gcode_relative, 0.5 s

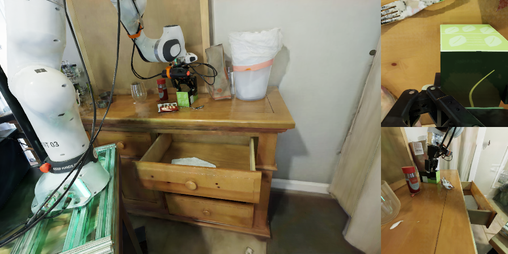R 500 393 57, 15 19 -97, -74 68 2, 68. Camera 215 -570 368, 25 85 -46, 94 -33 -10

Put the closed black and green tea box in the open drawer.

G91 G1 X-4.6 Y-4.6 Z23.0 A-0.4 B-0.2 C0.2 S27.0
